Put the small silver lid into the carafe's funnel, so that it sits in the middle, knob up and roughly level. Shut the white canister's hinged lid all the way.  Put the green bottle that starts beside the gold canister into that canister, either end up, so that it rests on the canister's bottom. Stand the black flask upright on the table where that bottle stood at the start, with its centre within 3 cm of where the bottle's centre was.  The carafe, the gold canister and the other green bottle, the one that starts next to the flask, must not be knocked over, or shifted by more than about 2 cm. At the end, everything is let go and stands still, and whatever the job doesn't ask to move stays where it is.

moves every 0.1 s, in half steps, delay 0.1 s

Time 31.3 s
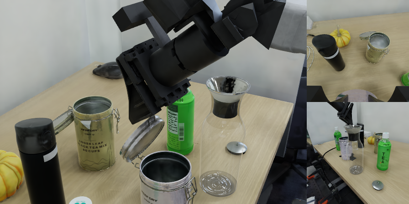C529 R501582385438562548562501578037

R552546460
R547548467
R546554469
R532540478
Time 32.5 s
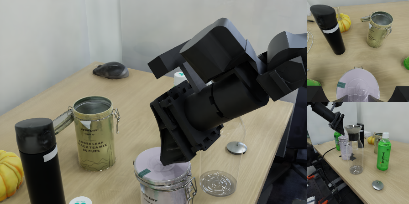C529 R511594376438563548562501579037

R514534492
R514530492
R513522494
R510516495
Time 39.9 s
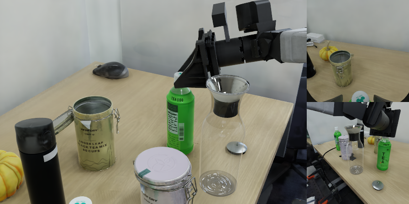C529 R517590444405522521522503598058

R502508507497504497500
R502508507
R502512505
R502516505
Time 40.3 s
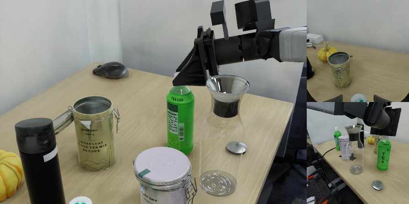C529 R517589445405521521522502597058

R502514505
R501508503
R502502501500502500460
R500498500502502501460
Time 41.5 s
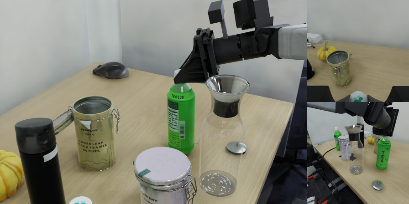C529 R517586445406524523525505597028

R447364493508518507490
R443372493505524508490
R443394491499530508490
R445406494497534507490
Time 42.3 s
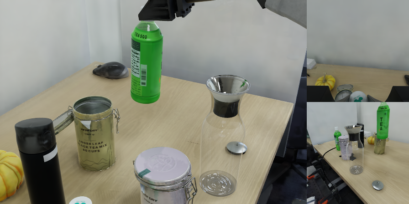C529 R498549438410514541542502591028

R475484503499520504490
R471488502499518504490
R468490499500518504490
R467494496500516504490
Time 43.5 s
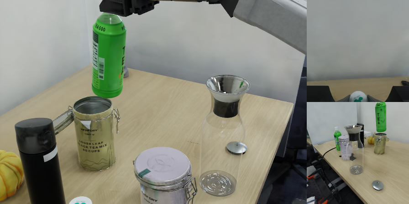C529 R481546433418507557557502582028

R474512501
R479502498
R485496501500504504490
R485496499500504504490
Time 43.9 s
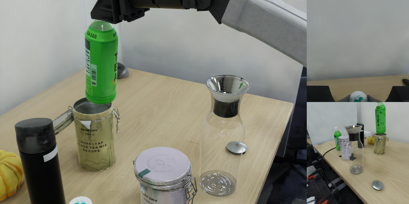C529 R477548432419507558558502581028

R484498498
R485500501
R489500502
R495500502
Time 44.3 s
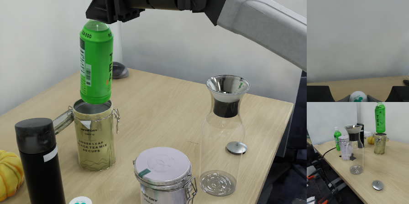C529 R475548431419506558559502581028

hold
hold
hold
R490508503
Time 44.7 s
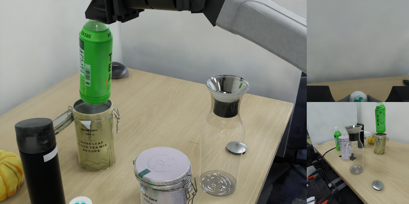C529 R475548431419506559559503581028

R482518502501502498490
R481532504498502495490
R483540506496500494490
R488540510496500494490
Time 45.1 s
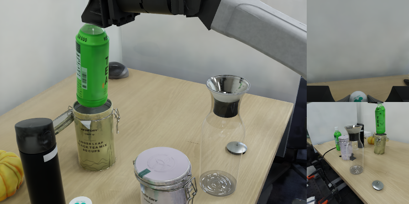C529 R472551431420508559559502581028

R491540512497502492490
R491554514493502491490
R487566517492500488490
R485576518491500486490
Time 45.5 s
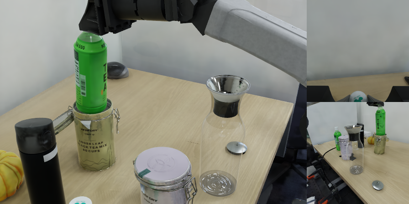C529 R471556433420511559560502580028

R485582518489500485490
R487580518491500486490
R489570517492500488490
R495560513493500491490
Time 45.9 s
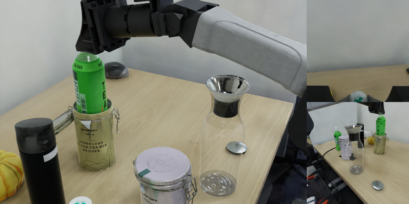C529 R468568435421519558560502580028

R498558512495500492490
R500560511495500492490
R503564508495500492490
R506562507496500494490
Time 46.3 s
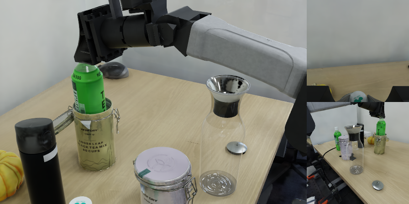C529 R467575436422522558560502580028

R511558504
R515542501
R518518498
R520496497
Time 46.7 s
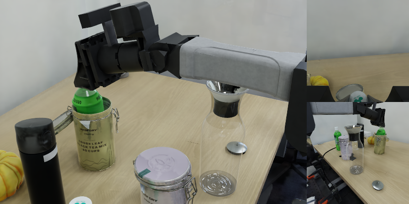C529 R465590437423527557560502580028

R522478498504500506490
R521478495
R519482496
R519488496
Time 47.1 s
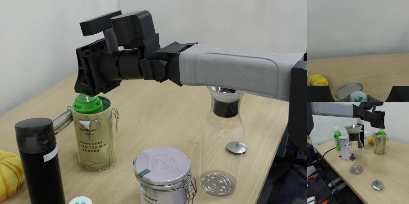C529 R465590437422525558560502580028

R520494499
R520500499
R518504498
R518504498
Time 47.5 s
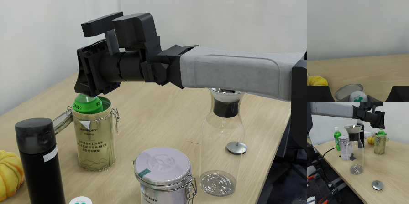C529 R465590437422523558560502580028

R518504498
R518504498
R518504498
R518504498
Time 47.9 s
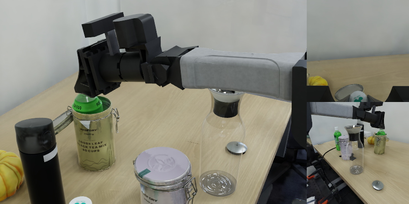C529 R465590436422522558560502580028

R512504496
R509502499
R508502501
R506502502
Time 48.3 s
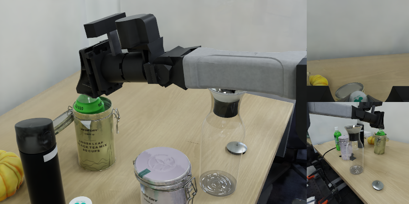C529 R466590436422523558560502580028

R506502502
hold
hold
hold
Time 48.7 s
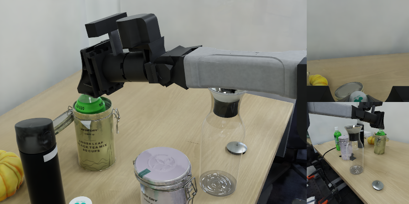C529 R467591436422523558560502580028

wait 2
R500500500501500498517
R500500500501500498517
R499500502500500500517
R495492502
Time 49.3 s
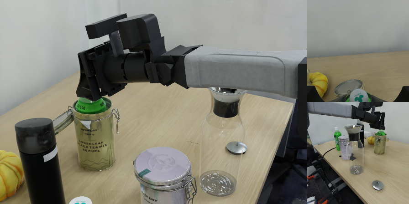C529 R468592436422526558560502580046

R495492502
R495492502
R516482487502500501529
R535474471500498500529
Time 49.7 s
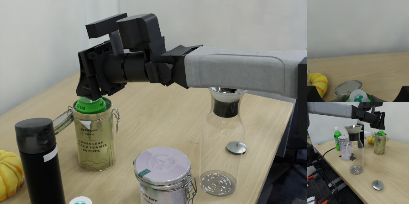C529 R468592436422525558560502580059

R547466445499496497516
R546446430
R534444440503496503500
R518456430502494501500
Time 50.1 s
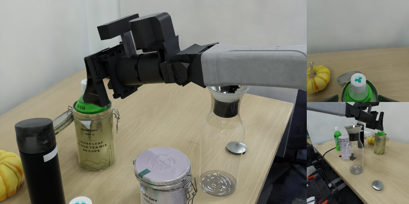C529 R476588429422527557560502580074

R509478416497492497500
R506494412496490494500
R502492411496492494500
R502486411496494494500
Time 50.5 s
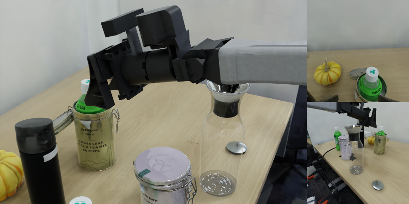C529 R477587416420530552555502584074

R502482406498496495500
R500482434
R497488435498500499500
R494496431495500496500
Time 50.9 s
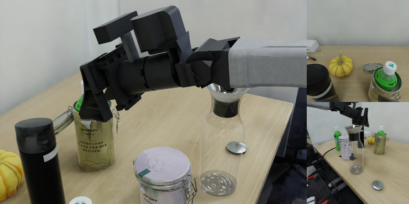C529 R476585404418532548551500586074

R492502415494498493500
R491496434
R486492441496500500500
R485492449496500500500
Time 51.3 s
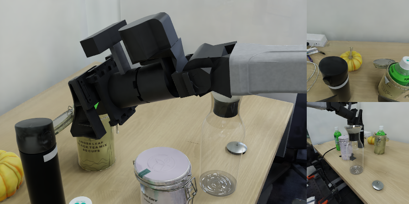C529 R474587392418537543547500588074

R481494450496500499500
R476492450
R478488464
R474492479499502504500
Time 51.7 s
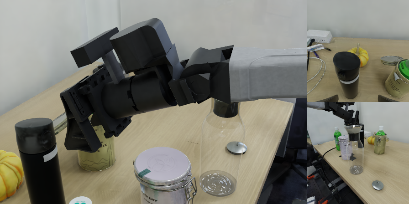C529 R472589385418540541545500589074

R472496489
R469502492
R468510490498502499500
R466514487
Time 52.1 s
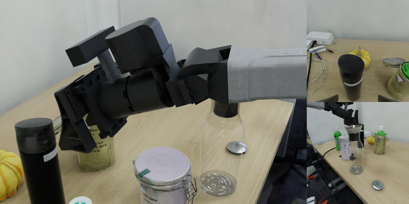C529 R470588384418539541545500589074

R468512488
R470510489
R473508492
R478504491
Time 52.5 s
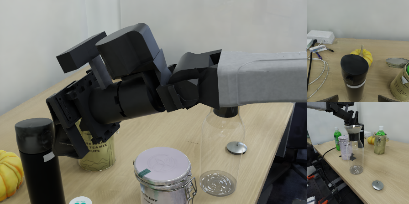C529 R468590383418540541544500590074

R481502493
R483500494
R483500494
R483500494
R488504493
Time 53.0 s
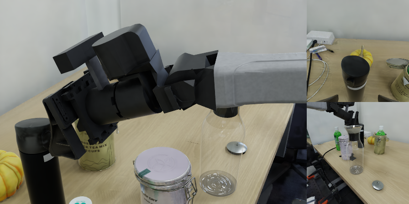C529 R467589383418539541545501589074

R493504495
R498504499
hold
hold
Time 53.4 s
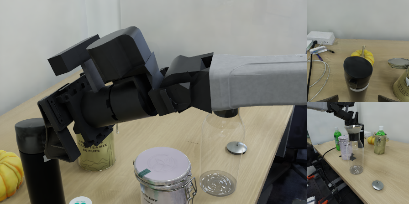C529 R466590382418539542546501589074

hold
R484508509
R468518518
R452532524
R449540527
